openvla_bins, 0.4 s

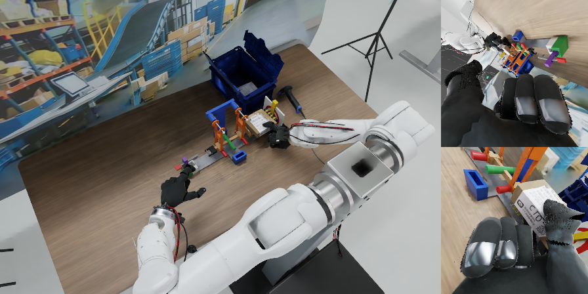R 188 -81 1343, -76 -56 33, 5 -56 -83, 24, tips -12 -121 190, -10 -164 191, -19 -128 102, 4 -122 105, 16 -120 95. L -85 122 1068, 84 -20 51, -44 -80 40, 64, tips -37 96 196, -36 178 201, -21 118 118, -1 114 120, 10 115 110. Camera 1187, 0 -53 -85

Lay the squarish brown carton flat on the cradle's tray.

129 129 129 128 129 128 25 128 128 128 128 128 128 128 128 128 128 128 128 128 128 128 128 128 128 128 128 128 180 128 128 128 128 128 128 128 128 128 128 128 128 128 128 128
